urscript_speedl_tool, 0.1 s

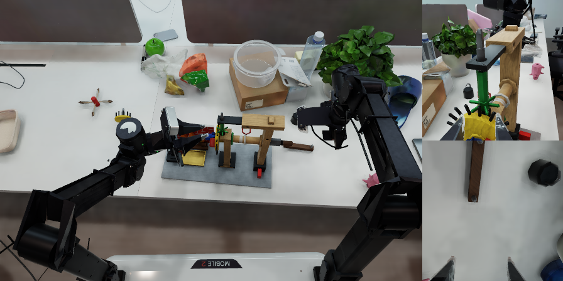R 312 704 421, 5 98 21, 5 -21 98, 39. L -50 629 373, 97 1 25, 25 -1 -97, 24. Camera 863, -4 88 48, 100 4 0

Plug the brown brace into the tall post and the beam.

speedl(in_tool([0.037, 0.006, 0.150, 0.36, 0.03, 0.16]), a=5) # right
rq_move(138) # right
speedl(in_tool([0.000, 0.000, 0.000, 0.00, 0.00, 0.00]), a=5) # left
rq_move(180) # left
